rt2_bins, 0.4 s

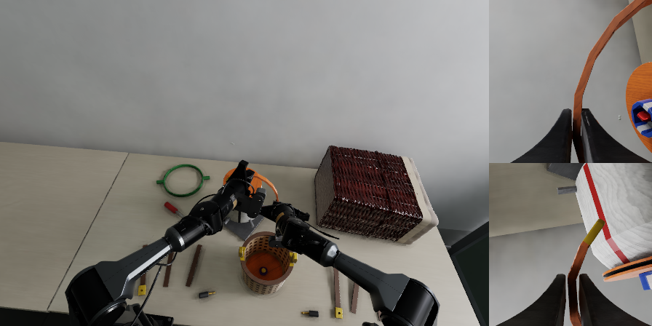R 349 -62 240, 78 14 -61, -3 98 20, 9. L 373 33 355, 85 -42 -30, -25 17 -95, 7. Camera -111 36 962, 66 2 -75, 6 -100 3

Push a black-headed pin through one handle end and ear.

0 115 125 135 129 130 127 206 128 128 127 128 128 128 255
